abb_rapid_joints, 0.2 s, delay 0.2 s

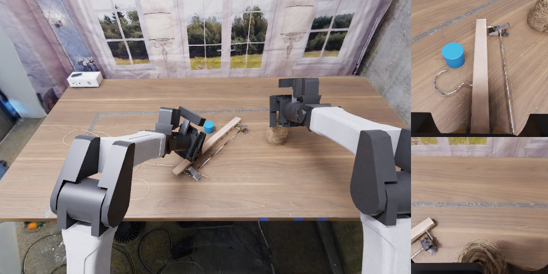R joints 2 128 101 -8 0 0, 599 -227 90, 81 4 -59, 4 -100 0, 70. L joints -13 128 87 -4 24 18, 520 77 21, 55 -53 -65, -67 -74 4, 40. Camera 8 36 647, 69 0 -73, -1 -100 -2
T_ROB_R: MoveAbsJ [2.1,128.3,100.5,-8.3,-0.3,-0.1], vmax, fine, tool0;
T_ROB_R: g_MoveTo 70.0;
T_ROB_L: MoveAbsJ [-12.9,128.1,87.5,-4.1,23.5,18.4], vmax, fine, tool0;
T_ROB_L: g_MoveTo 39.5;

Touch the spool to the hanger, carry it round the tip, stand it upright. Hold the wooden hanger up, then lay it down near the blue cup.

T_ROB_R: MoveAbsJ [2.2,126.0,100.6,-12.8,-0.3,0.0], vmax, fine, tool0;
T_ROB_R: g_MoveTo 73.6;
T_ROB_L: MoveAbsJ [-12.8,125.6,87.0,-5.0,23.2,18.4], vmax, fine, tool0;
T_ROB_L: g_MoveTo 47.8;
